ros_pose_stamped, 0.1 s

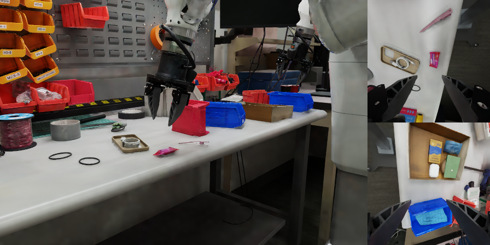R 355 -476 148, 27 -2 -96, 96 -3 27, 77. L 388 287 94, 10 22 -97, -99 6 -9, 55. Camera -127 840 239, 61 -76 -20, -78 -63 0
right_pose: {position: {x: 0.3553, y: -0.4759, z: 0.1482}, orientation: {x: 0.711, y: 0.690, z: 0.089, w: 0.103}}
right_gripper: {position: 0.0774}
left_pose: {position: {x: 0.3879, y: 0.2871, z: 0.0943}, orientation: {x: -0.686, y: 0.718, z: 0.043, w: 0.112}}
left_gripper: {position: 0.0548}

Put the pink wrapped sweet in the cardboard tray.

right_pose: {position: {x: 0.3473, y: -0.4862, z: 0.1531}, orientation: {x: 0.710, y: 0.688, z: 0.105, w: 0.109}}
right_gripper: {position: 0.0825}
left_pose: {position: {x: 0.3819, y: 0.2822, z: 0.0841}, orientation: {x: -0.674, y: 0.726, z: 0.054, w: 0.123}}
left_gripper: {position: 0.0489}
